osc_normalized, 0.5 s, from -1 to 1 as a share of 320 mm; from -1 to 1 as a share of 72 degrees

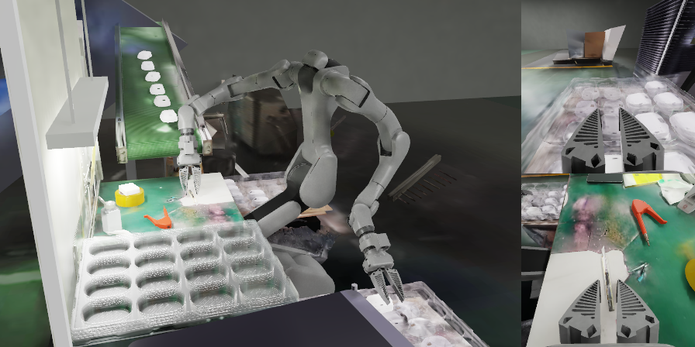R 496 -141 289, 7 45 -89, 99 -16 0, 39. L 1 628 132, 8 86 -50, 100 -9 0, 43. Camera 883 1744 1064, -33 -88 -34, -94 35 0

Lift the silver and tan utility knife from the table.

[0.000, 0.000, 0.001, 0.000, 0.000, 0.000, 0.58, 0.000, 0.000, 0.000, 0.000, 0.000, 0.000, 0.29]
